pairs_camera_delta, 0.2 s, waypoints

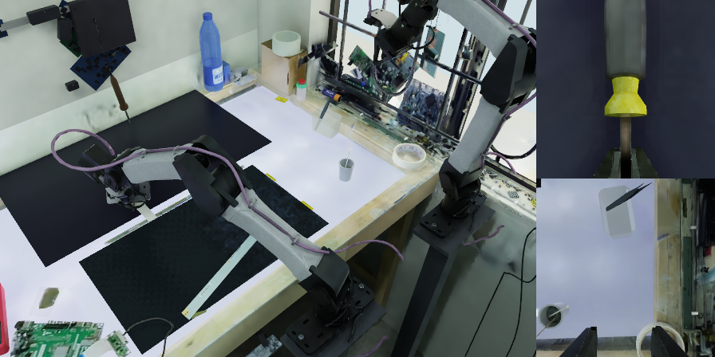R 283 -301 1177, -31 42 85, 75 -44 49, 27. L -350 36 1229, -9 13 99, 99 -10 10, 5. Camera 870, 0 -74 -67

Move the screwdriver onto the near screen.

R: position x=+0 y=+0 z=+0 rotation rx=-0.1 ry=+0.1 rz=+0.1 grip=+1 | L: position x=+1 y=-8 z=-6 rotation rx=+0.1 ry=+0.2 rz=-0.4 grip=-5
